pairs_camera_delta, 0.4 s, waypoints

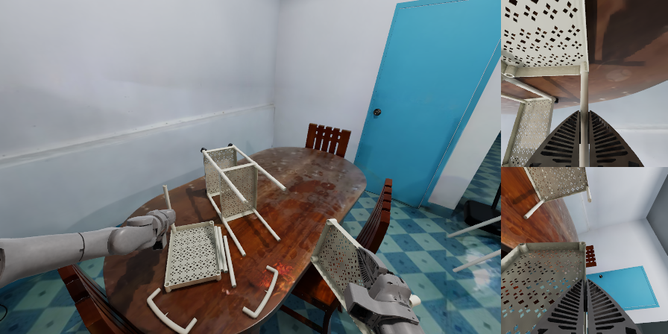R 325 247 586, 16 -33 93, 23 -90 -36, 2. L -361 209 901, -16 6 99, -98 8 -16, 13. Base. Camera 728, 1 -89 -45

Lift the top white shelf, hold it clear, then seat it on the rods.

R: grip=-2 | L: position x=-1 y=+5 z=+1 grip=-13
